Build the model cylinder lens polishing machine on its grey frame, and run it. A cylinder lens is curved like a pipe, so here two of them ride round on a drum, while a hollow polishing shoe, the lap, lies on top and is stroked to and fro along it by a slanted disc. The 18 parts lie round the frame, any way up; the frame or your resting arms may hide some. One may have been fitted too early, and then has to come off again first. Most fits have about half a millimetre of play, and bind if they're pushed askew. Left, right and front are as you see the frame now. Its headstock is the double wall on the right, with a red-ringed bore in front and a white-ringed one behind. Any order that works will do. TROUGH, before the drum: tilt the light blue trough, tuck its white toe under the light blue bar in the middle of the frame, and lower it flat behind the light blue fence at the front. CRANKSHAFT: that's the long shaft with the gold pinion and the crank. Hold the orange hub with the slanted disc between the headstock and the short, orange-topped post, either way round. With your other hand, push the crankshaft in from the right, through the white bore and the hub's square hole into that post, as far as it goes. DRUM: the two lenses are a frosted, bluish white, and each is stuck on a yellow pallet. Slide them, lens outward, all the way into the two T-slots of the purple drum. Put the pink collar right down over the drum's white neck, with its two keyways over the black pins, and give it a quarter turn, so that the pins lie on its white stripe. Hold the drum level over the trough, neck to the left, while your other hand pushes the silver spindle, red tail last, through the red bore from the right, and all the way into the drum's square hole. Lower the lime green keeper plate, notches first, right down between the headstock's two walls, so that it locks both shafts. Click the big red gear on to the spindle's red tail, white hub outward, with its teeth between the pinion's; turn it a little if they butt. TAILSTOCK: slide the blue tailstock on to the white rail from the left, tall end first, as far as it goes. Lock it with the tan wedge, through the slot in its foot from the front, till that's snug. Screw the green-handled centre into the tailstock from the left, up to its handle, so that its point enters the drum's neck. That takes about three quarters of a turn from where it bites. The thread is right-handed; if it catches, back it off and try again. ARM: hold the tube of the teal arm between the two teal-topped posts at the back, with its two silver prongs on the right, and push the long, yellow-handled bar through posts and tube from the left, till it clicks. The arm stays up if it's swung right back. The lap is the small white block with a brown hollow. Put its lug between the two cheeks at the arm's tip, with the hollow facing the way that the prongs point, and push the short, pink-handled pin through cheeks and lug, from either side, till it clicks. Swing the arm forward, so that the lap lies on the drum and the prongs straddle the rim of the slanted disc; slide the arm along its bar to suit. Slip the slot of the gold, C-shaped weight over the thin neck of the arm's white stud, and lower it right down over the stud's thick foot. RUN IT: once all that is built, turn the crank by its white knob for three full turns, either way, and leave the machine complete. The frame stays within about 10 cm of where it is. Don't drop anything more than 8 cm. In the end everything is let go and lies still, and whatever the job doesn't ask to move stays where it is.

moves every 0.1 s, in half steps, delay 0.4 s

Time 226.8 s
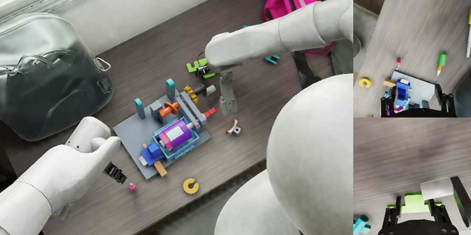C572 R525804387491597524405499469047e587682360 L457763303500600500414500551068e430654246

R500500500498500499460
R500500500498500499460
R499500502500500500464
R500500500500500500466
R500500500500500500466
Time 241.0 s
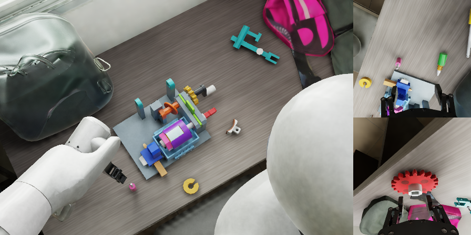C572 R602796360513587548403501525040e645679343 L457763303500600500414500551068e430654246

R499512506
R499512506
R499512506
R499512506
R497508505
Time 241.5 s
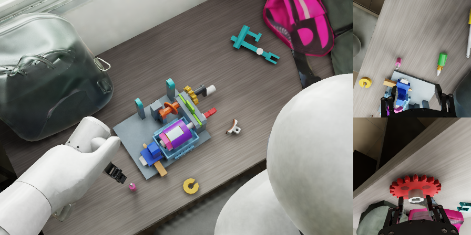C572 R602799362513587548403501525040e644681343 L457763303500600500414500551068e430654246

R496502502
hold
hold
R497500501499498502461
R497500501499498502461
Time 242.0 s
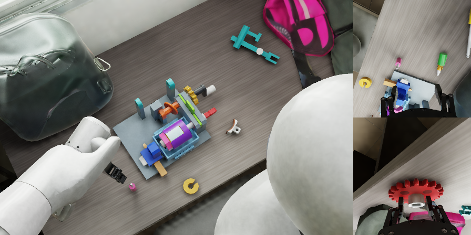C572 R602802363513587548403501524040e643682344 L457763303500600500414500551068e430654246

R499498502502500501473
R499498502502500501474
R498500499500500500474
hold
hold
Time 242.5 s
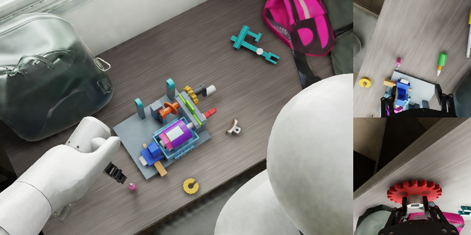C572 R602802363512587549403500524027e643681343 L457763303500600500414500551068e430654246

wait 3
R500472500
R500442500
R496430502489506510490
R490434501478512517490
R475436511476514521490
R461442512475514523490
R447452511474514524490
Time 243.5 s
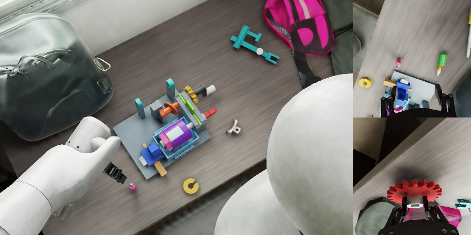C572 R601792361510591541403499526027e648675340 L457763303500600500414500551068e430654246

R441460510474514524490
R436470511475514523490
R434476510475514523490
R430482508475512523490
R431488506475512523490
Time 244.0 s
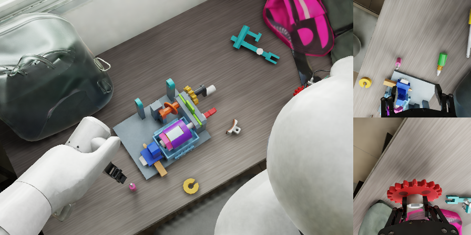C572 R591782359496598517408490538027e655668334 L457763303500600500414500551068e430654246

R432494505473512522490
R433496503473514522490
R431500503472514523490
R433504500471512522490
R436508499472512521490
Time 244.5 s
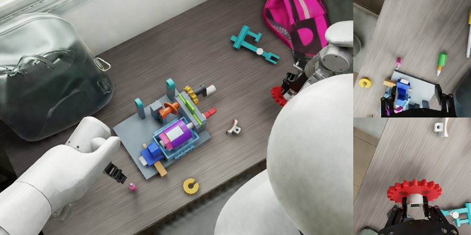C572 R574778358477597493416484552027e651669338 L457763303500600500414500551068e430654246

R434510498472512521490
R435514497472512521490e464542523
R435518497472512521490e461548519
R439524490469514521490
R442526492470512520490
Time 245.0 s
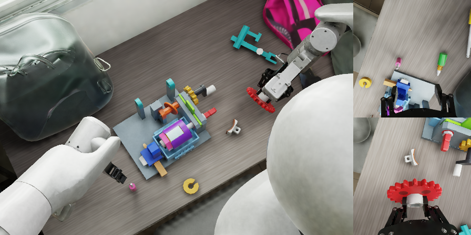C572 R556778357456586473427484566027e643674345 L457763303500600500414500551068e430654246

R464520498482508510490
R473520495485506510490
R470518496483508513490
R470522496484506511490
R477518496489504507490
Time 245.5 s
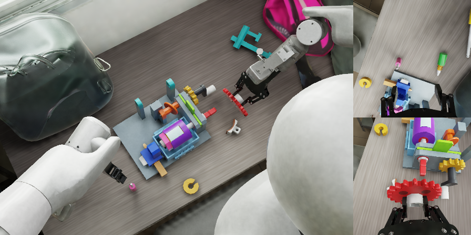C572 R541782356438567459437489577027e633685350 L457763303500600500414500551068e430654246

R485518498490504506490
R489516498490504506490
R493516500493504505490
R493514500495502504490
R493514500494502503490
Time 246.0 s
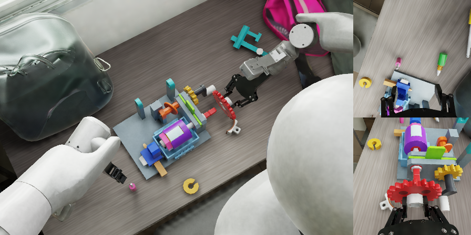C572 R535785355431557455441493581027e627691351 L457763303500600500414500551068e430654246

R491512499493504505490
R494512499494504506490
R498510499
R500504500
hold
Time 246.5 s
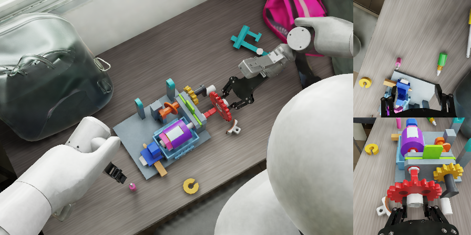C572 R533788355428551454444495583027e623696350 L457763303500600500414500551068e430654246

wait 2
R496498500495500497490
R491498495491498495490
R484498495495498497490
R484498495
R487500495
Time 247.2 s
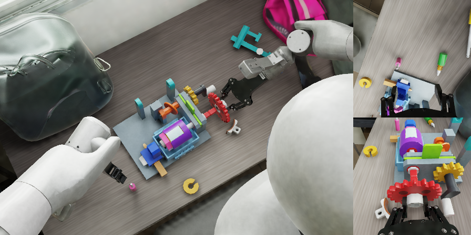C572 R533789354427550453445498583027e622698350 L457763303500600500414500551068e430654246

R489500496
R490500494
R490500494
R491500495
R495500497
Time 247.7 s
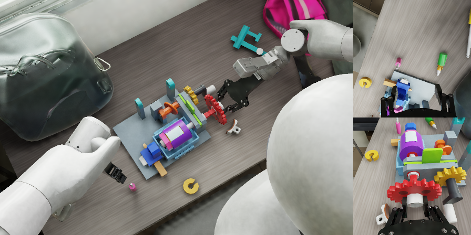C572 R530789353428549451444501583027e620698350 L457763303500600500414500551068e430654246

hold
hold
hold
R498500499507500504490
R498500499512500507490
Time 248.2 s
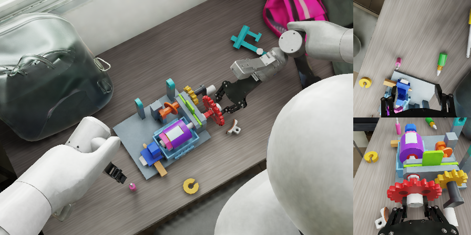C572 R529789352428549451444500583027e620698350 L457763303500600500414500551068e430654246

R500500500514500508490
R502500501513500510490
R498500496509502508490
R492500493506502506490
R494500494
R492500493
R489500491
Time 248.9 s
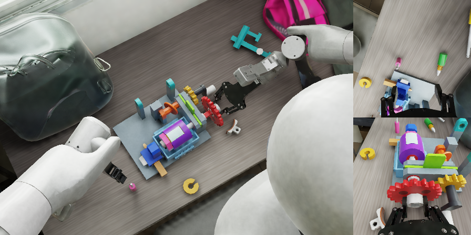C572 R528789352425549457444487582027e622698350 L457763303500600500414500551068e430654246

R491500492
R494498494
hold
hold
hold
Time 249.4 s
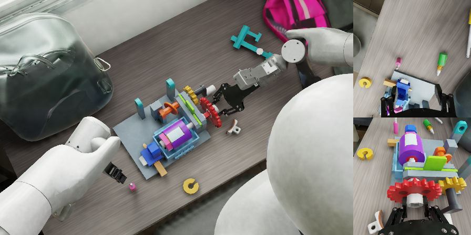C572 R526789351424549457445486582027e622698349 L457763303500600500414500551068e430654246

hold
R496500495
R491500492
R487500490
R487500490
R487500490
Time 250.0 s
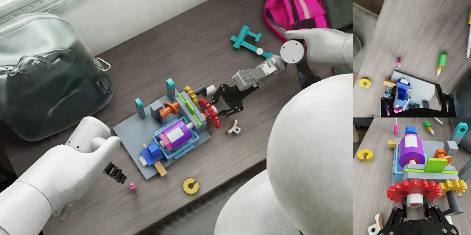C572 R526789351424549457445486582027e622698349 L457763303500600500414500551068e430654246

R487500490
R491498492
R494498494
R496498495
R496498495
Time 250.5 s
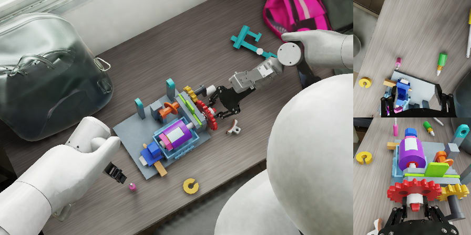C572 R523789349424549458445486582027e621698350 L457763303500600500414500551068e430654246

R496498495
R496498495
R496498495
R496498495
R496498495
R496498495
R496498495
R496498495
R496498495
R496498495
R498498499500500500514
R500500500500500500509
R500500500500500500507
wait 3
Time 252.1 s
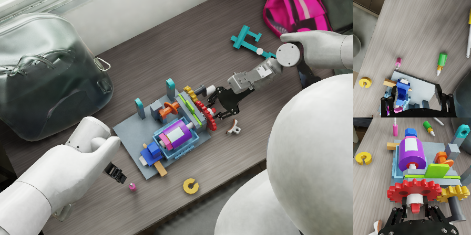C572 R523789349424549458445486582034e621698350 L457763303500600500414500551068e430654246

hold
R520490509 L497504501498488496468
R537478519 L492510502497474494468
R541480524508494498500 L485512503495466493477
R534486522517488498500 L485514503493462491494
R524490510523482500500 L484514504494460494500
R522494506529480498500 L482514503494462494500e502500508
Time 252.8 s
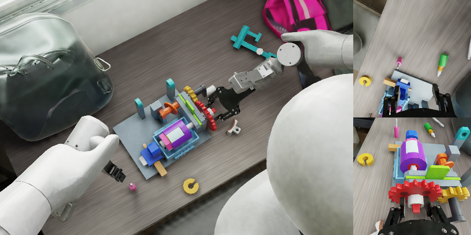C572 R526787349424549457445486582035e623697350 L457764304502600499410503543042e430655246

R520494502531478499500 L483514502493462491500e501498510
R520494502531478499500 L479514504494462494500
R521496500531478499500 L481514505494462494500
R519496499531478499500 L483514502493462491500
R519498499532478498500 L482516503493462491500
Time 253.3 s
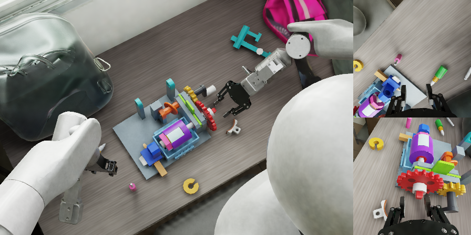C572 R532785351432559456432471567035e627691350 L454767304511599495401512509037e429658246

R520498498530478497500 L480516502494462494500
R518496497529478498500 L483516502494462494500
R516498496531478499500 L483516502493462491500
R516500496531478499500 L481516501493462491500e498524492
R517500494531478499500 L480516502492462493500e497526489
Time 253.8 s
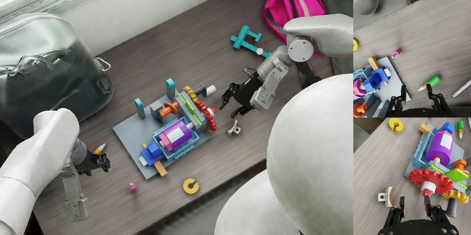C572 R536785349442571460419457540035e631686350 L450770306520598495405518474037e429659247

R516500493531478499500 L485516503493460491500
R517500491529478498500 L484516504495460493500
R515500490529478498500 L481516501494462494500
R516502493531478499500 L482516499492462493500
R515502490531478499500 L484516500492462493500e499524490
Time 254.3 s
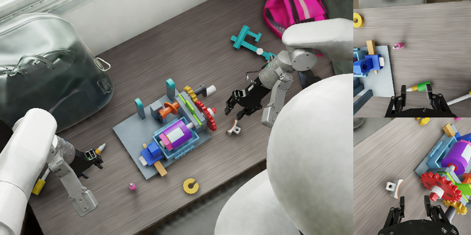C572 R540785347450581470414450509035e635683350 L446773307529596498421523443037e429663246

R515502490529478498500 L483518502492462493500e498526487
R516504489529478498500e516502489 L485518503494460490500
R515504490529478498500e514504487 L483518502493460491500
R515506486529478498500 L483516502492462493500
R514506487529478498500 L484518500492462493500
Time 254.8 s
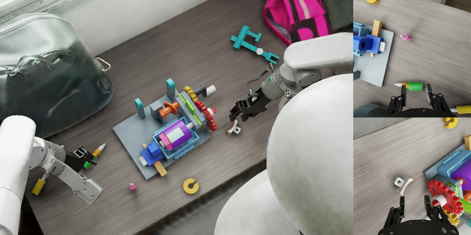C572 R543786344456588483415453477035e638681348 L443777308535594504447523418037e429666246

R517510487527478497500 L484518500493462491500
R516510489529478498500 L485518498493462491500
R514510487529478498500 L484520500492460493500
R515512483527478497500 L486520501492462493500e500522484
R513512486529478498500 L487518502493462491500e501522482
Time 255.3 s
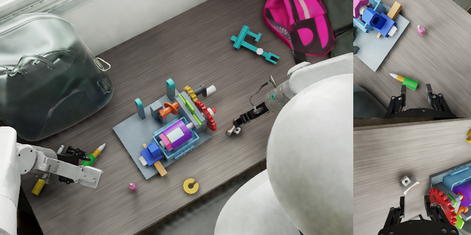C572 R546787342459591499423464448035e640682346 L440780310540591512480522404036e429670244

R511514485529478498500 L489518503493460491500
R510516487527478497500 L488518500492462493500
R508518486527476497500 L487518502493462491500
R504520493524480498500 L487518502495462493500
R501524494522482499500 L489520503495462493500
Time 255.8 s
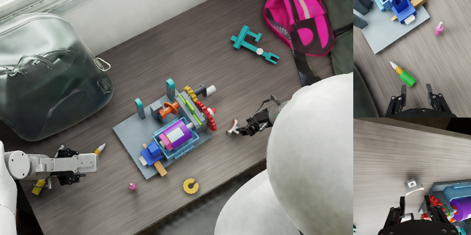C572 R548790340458590516436483425035e639684346 L437785311540589521516516403036e429674242

R502516501513490498500 L494520503493462491500
R505510499 L494520503493462491500
R504504505 L492518502493462491500
R504502505 L495518501494468494500
R504502505 L497514501496478495500e504516486
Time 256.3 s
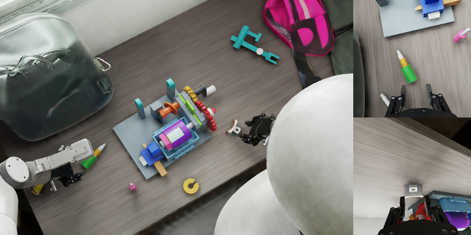C572 R548794338456586525450500414035e637687346 L434789313538587530549508413036e430676240

R504502505 L502510501498482496500e503516488
R503502502 L501512503498484496500
L503514502498486496500
L502512504498486496500
L500508500498492499500
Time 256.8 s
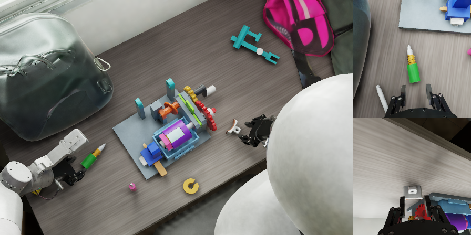C572 R548794338456586526450500414035e636688347 L433793314534587536570502429036e430679238

hold
hold
hold
hold
L508516507
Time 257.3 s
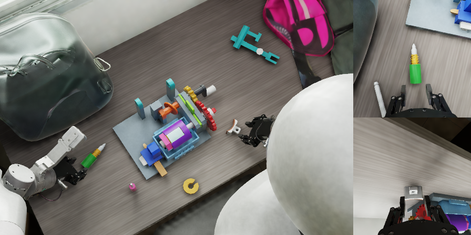C572 R548794338456586526449500414035e636688347 L433795315532587538576500435036e431681238

L512528512
L512530512
L506518506
L504514505
L503514506
L505514507
L503512506
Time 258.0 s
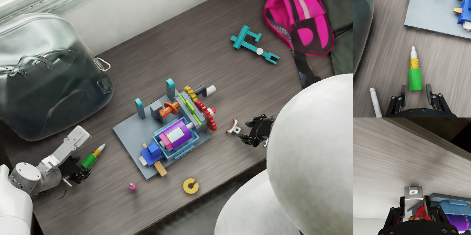C572 R548794338456586526449500414035e636688347 L435800316532587537576500434036e431684241

L503512506
L503512506
L503512506
L501508503
L499502502
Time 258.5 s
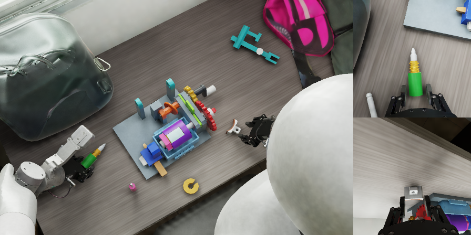C572 R549794338456586526449500414035e636688347 L436803318532587537576500435036e432686243

hold
hold
hold
L499498502501498498464
L499500502501500498464
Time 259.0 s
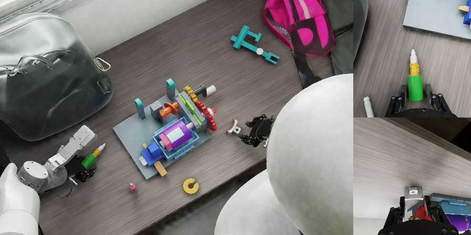C572 R549794338456586526449500414035e636688347 L437805318532587537576500435036e433688244

L498500499500500500476
L500500500500500500477
L500500500500500500477
L500500500500500500477
hold
hold
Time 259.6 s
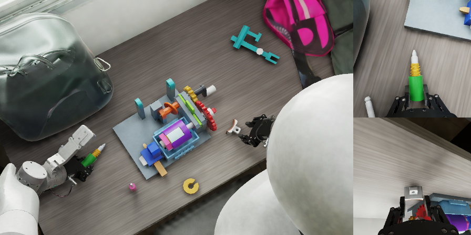C572 R549794338456586526449500414035e636688347 L437804318533587538576499435024e432686244

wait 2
L500476500
L500450500
L511440497492506493490
L526444495485510486490
L543458493482514483490
L556470491480516479490
L562484490477516480490
L559492490478514482490e510518534
L536496493488508488490e508516518
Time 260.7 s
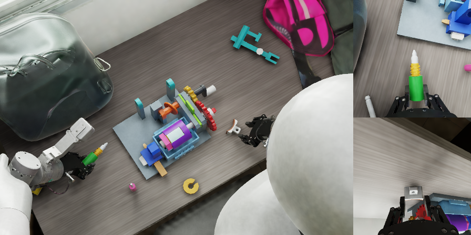C572 R549794338456586526449500414035e636688347 L442793316542587527571487431024e431682244

L533500496490506489490
L536500491486508487490
L539502493486510487490
L525502494491506492490
L522502494492504493490
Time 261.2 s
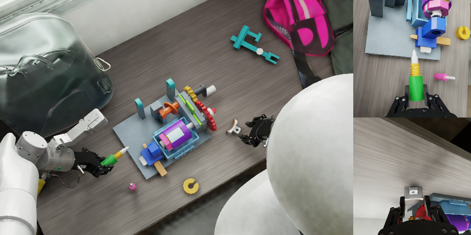C572 R549794338456586526449500414035e636688347 L454790314556582509560467427024e433684251

L517500494492504493490
L516502496493504496490
L514502496495502497490
L515500495494502494490
L515500495494502494490
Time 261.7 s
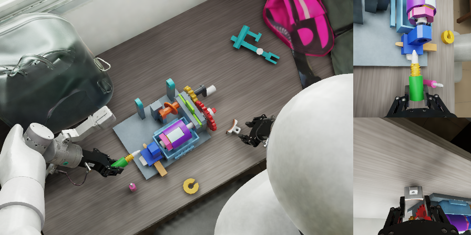C572 R549794338456586526449500414035e636688347 L462790312563578498552456427024e435686256

L514500496496504495490
L509500496e504494516
L505502499e502492513
L498500499
hold
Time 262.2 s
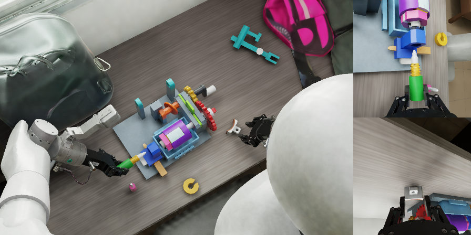C572 R549794338456586526449500414035e636688347 L465790311566575493548451428024e436687259

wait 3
L513500510
L525500517
L522500513
L518498513
L515500514
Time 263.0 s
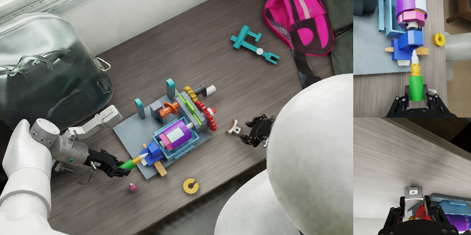C572 R549794338456586526449500414035e636688347 L466790311566575492548450428024e437687261

L518498513
L515500511
L513500510
L511500509
L510500506
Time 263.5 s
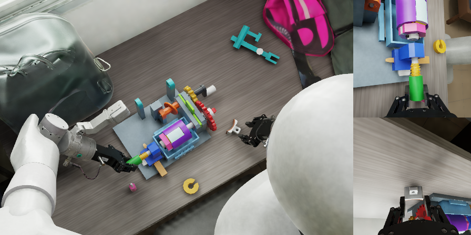C572 R549794338456586526449500414035e636688347 L471790314566575492548450428024e438687263

L512498507e502490513
L514500508e504490514
L512500507
L512500507
L511498509
